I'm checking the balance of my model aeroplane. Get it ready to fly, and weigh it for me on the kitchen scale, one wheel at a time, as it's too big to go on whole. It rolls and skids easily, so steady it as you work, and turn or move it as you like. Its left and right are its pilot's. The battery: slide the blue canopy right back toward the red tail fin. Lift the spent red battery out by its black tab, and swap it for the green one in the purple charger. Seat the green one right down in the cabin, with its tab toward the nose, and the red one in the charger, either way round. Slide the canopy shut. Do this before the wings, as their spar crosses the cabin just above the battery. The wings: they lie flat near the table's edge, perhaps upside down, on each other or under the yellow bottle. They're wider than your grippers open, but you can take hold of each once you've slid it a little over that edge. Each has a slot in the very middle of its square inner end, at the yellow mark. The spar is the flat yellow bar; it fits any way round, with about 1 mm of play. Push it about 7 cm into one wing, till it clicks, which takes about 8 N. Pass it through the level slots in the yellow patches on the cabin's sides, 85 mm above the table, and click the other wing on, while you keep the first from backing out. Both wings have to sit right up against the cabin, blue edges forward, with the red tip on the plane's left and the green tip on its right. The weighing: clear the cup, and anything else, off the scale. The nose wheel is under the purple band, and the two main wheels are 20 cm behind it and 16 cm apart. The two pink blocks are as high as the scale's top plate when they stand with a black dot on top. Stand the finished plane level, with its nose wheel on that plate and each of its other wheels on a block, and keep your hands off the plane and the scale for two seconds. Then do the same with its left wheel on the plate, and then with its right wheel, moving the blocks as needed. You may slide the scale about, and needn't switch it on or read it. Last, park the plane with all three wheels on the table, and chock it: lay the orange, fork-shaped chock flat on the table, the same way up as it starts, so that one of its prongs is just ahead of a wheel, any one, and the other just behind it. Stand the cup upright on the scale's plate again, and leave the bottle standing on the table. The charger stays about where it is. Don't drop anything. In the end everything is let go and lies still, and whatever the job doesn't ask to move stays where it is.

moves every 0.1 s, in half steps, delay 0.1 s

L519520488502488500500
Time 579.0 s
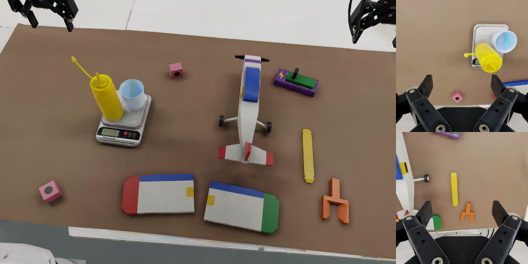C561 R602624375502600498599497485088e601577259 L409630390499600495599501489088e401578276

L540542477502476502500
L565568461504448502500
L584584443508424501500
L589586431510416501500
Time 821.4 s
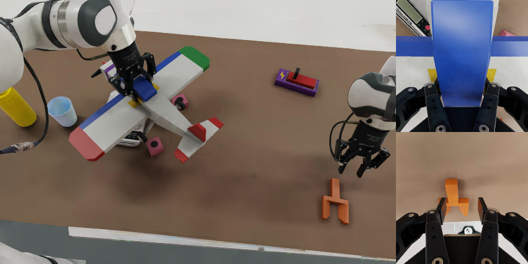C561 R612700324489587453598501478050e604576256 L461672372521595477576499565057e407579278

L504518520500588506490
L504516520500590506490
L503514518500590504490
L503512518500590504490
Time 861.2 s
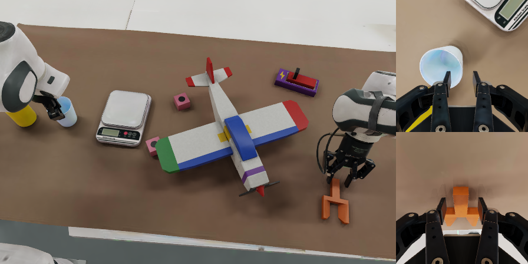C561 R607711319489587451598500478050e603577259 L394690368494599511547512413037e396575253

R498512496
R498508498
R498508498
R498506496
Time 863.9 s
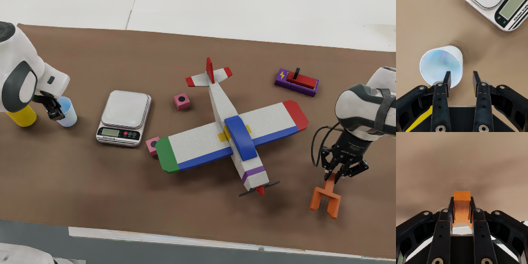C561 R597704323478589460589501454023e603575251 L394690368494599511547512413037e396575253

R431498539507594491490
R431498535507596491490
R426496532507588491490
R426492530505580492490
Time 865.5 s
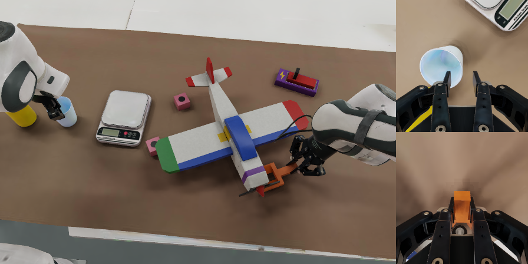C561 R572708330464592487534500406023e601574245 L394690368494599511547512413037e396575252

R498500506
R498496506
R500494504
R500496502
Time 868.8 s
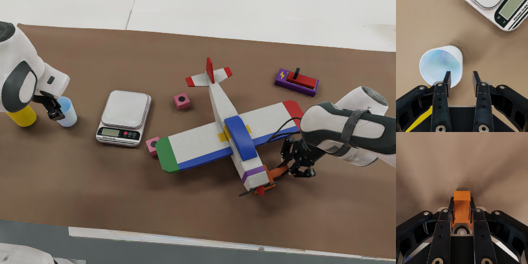C561 R565711330463592486536500407023e600575249 L394690368494599511547512413037e396575252

R473508488
R473508486
R473508486
R473506486
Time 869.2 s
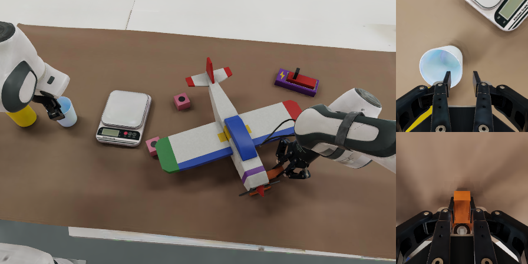C561 R562711329463592485537500407023e599575249 L394690368494599511547512413037e396575252

R473506486
R473504486
R473504486
R481504487
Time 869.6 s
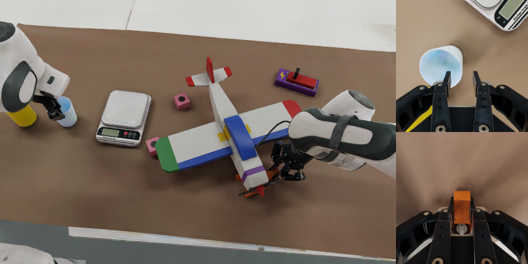C561 R558712327463592485537500407023e598575249 L394690368494599511547512413037e396575252

R489504491
R495506492
R498508494
R498508494
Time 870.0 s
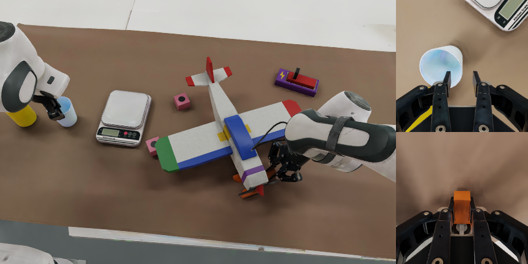C561 R557712327463592485537500407023e598575249 L394690368494599511547512413037e396575252

R500508494
R500508494504502498528
R500508494504502498528
R500506494502502498528
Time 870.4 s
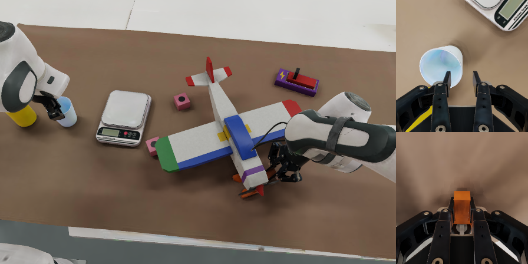C561 R557713327463592486536500407031e598575249 L394690368494599511547512413037e396575252

R500502494502502498519
R498498498500502500507
R498496500
R500494500
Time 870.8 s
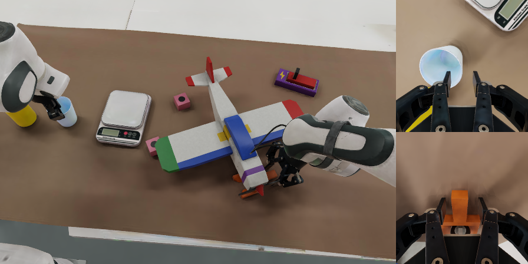C561 R556714326464592487535500406051e598575249 L394690368494599511547512413037e396575252

R500494500
R500494500
R500494500
R500496500
hold
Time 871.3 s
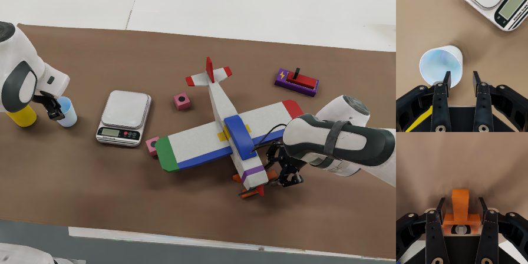C561 R556713326464592487535501406051e598575248 L394690368494599511547512413037e396575252

hold
hold
hold
hold
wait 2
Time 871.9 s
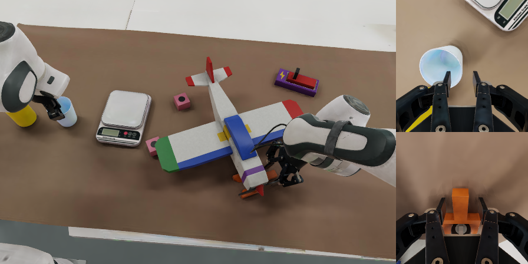C561 R556713326464592487535501406051e598575248 L394690368494599511547512413037e396575252

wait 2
L500518504
L498536506
L498548506
L497556508
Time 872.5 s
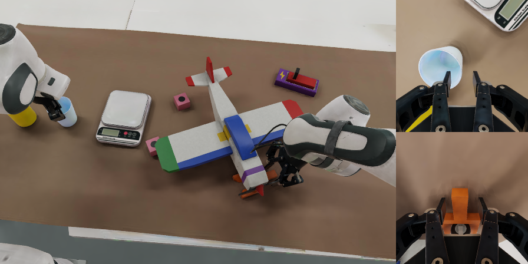C561 R556713326464592487535500406051e598575248 L394692368495599512547513413037e396575253

L495554512
L493550515
L491538515
L491528515
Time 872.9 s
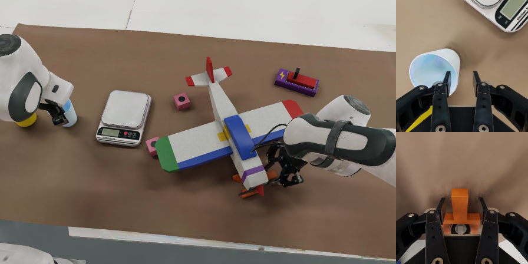C561 R556713326464592487535500406051e598575248 L395697368495599512546513412037e396575256

L491518513
L493514513
L493512513
L493512513
L493512513498498500464
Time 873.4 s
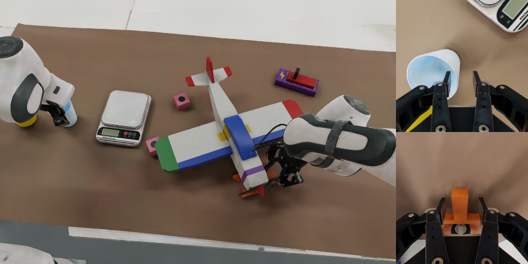C561 R556713326464592487535500406051e598575248 L394698368495599512547513413037e396575257

L495508512498498500464
L497504512498500500466
L499500510498500500482
L500498506498500500495
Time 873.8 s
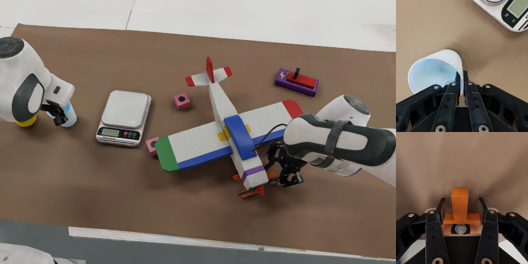C561 R556713326463592487535500406051e598575248 L393700369494599511547512413006e397575259

L500498500498500500495
L502498498498500500495
L502498496
L502498494
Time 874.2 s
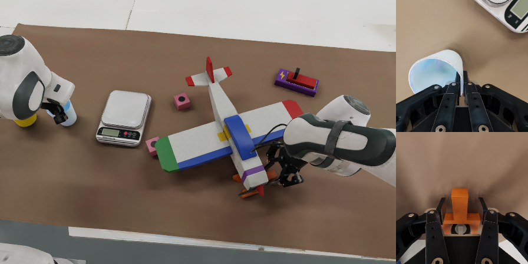C561 R556713326463592487535500406051e598575248 L393700370494599511547512413006e397575260

L502498496
L502498496
L502498496
L502498496
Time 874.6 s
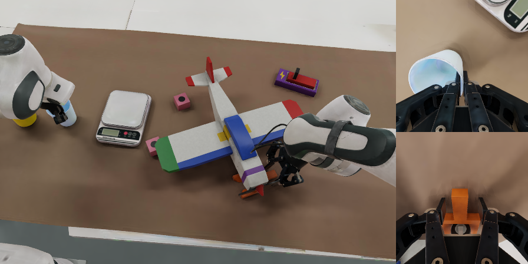C561 R556713326463592487535500406051e598575248 L393700370494599510547512413006e397575260

L502498498
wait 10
R508482503 L502472498
R514464505 L502446498
R525444508 L520436502502502500495
R533428509 L539432507504506500495
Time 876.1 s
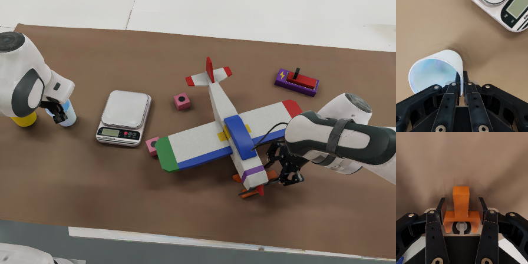C561 R557710327462592486535500406051e599574246 L394696369494599509547511412006e397575258

R533434506 L587444515504522498495
R528444504 L626456520502536498495
R520466498500500494500 L657464528500554498495
R516486497499500492500 L671466531500566498495
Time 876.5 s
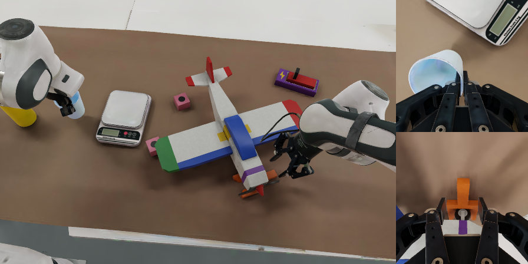C561 R560700329461591487536502407051e601574241 L409687371494599512533513407006e397575255

R512498497499502492500 L661472534498564496495
R510504497499502492500 L647478537498554496495
R510504497499502492500 L611500538496538496495
R510504497499502492500 L585516536496526496495
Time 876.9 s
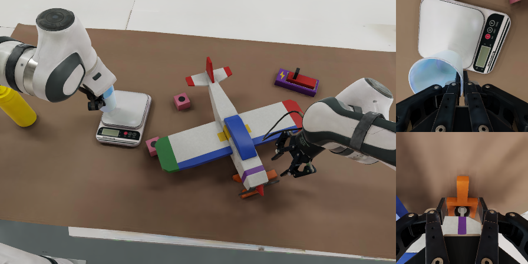C561 R560700328462591487536502407051e602574239 L432681373497599514506514401006e399575257

R508504497 L550540530496514494495
R504502498 L526556524496508494495
L512548521498504494495
L508534519500504494495
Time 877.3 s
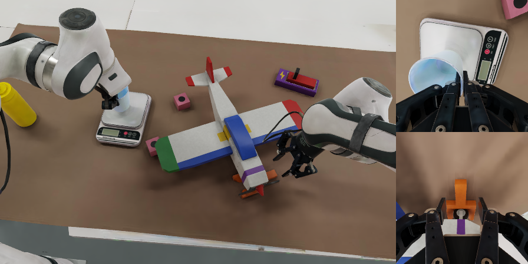C561 R562700328464592486536500407051e602574239 L438686374497599512501512401006e401576262

L505520518500504494495
L505512516502504494495
L505516516502504494495
L505524516502502494495
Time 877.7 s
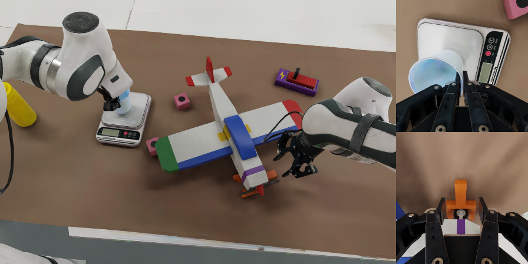C561 R562700328464592487535500407051e602574239 L438687375498599512500512401006e402576264

L503530514
L501534510
L499530508
L499524508
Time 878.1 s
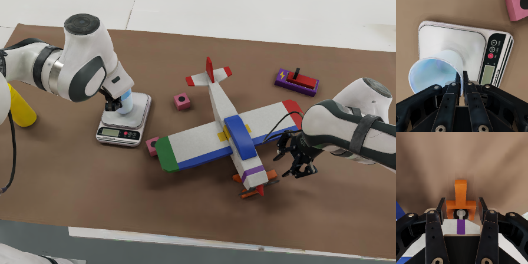C561 R562700328464592487536501407051e602574239 L439690376498599512500512401006e402576265

L498518506
L496514506
L496512504
L496512504
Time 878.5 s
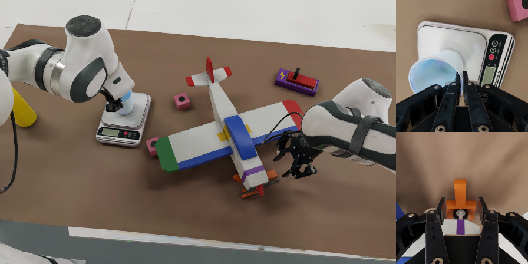C561 R561700328464592487536501407051e602574239 L439691376499599512500512401006e403576266

L496512504500502496531
L496510502500502498531
L496506502500502500530
L498504500500500500517
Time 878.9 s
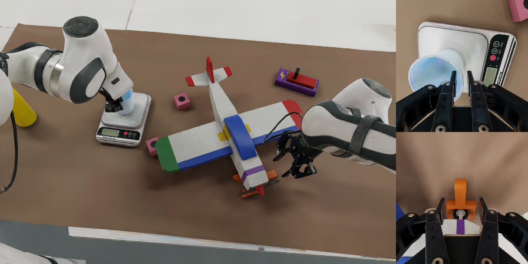C561 R561700328464592487536501407051e602574239 L439692377500599512500512401032e403576267

L500502500500500500505
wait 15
L500476496
L500456494
L499424492
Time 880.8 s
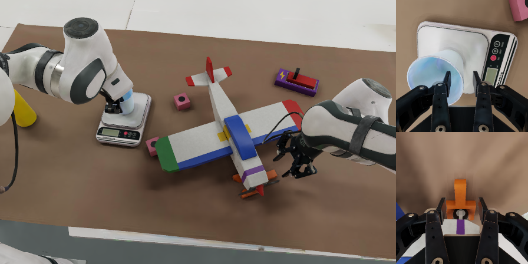C561 R561700328464592487536501407051e602574239 L439691377500599512499512401037e402576266

L497400488
L497390490
L497392492
L498414494
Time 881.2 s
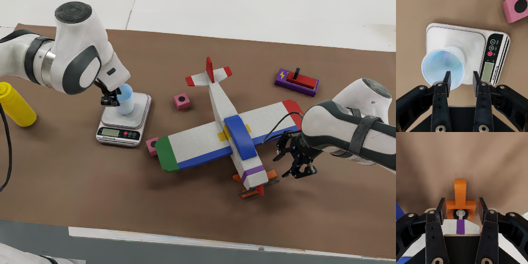C561 R561700328464592487536501407051e602574239 L439678376501599513500513401037e401576261

L498434496
L498462496
L498480498
L498490498
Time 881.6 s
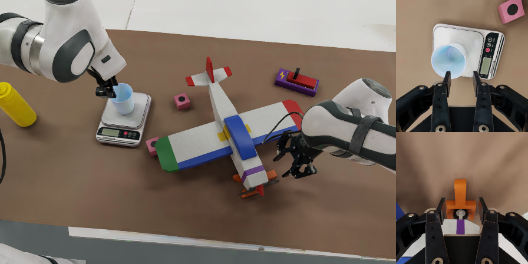C561 R561700328464592487536501407051e602574239 L439670376501599514500514401037e399575257

L498494498
L498494498
L498494498
L498494498
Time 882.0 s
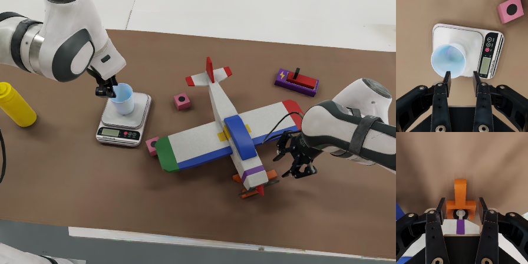C561 R561700328464592487536501407051e602574239 L439670375500599513500513401037e399575257

L500494500
hold
hold
hold
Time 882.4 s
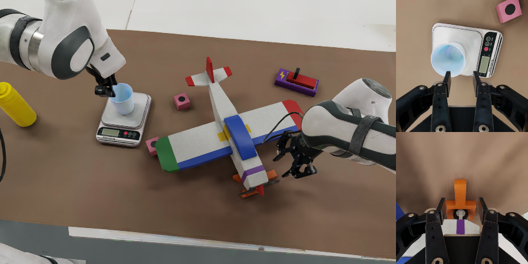C561 R561700328464592487536501407051e602574239 L439669375500599512500512401037e399575257

hold
hold
hold
hold
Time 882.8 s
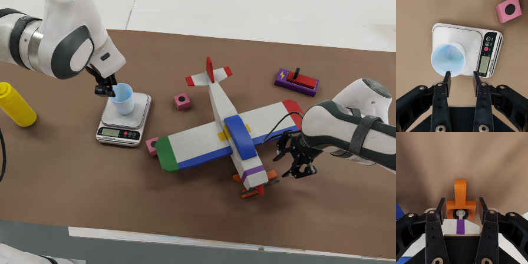C561 R561700328464592487536501407051e602574239 L439669375500599512500512401037e399575257

hold
hold
hold
hold
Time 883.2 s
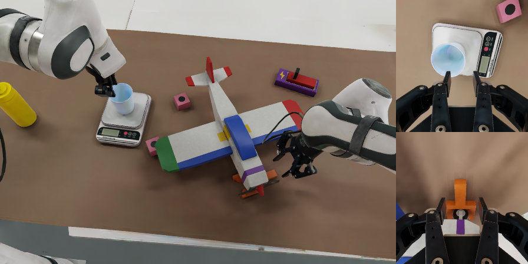C561 R561700328464592487536501407051e602574239 L439669375500599512500512401037e399575257

hold
hold
hold
hold
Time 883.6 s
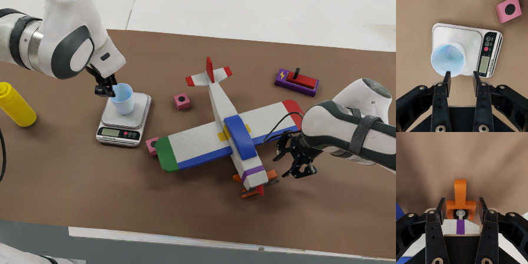C561 R561700328464592487536501407051e602574239 L439669375500599512500512401037e399575257

done
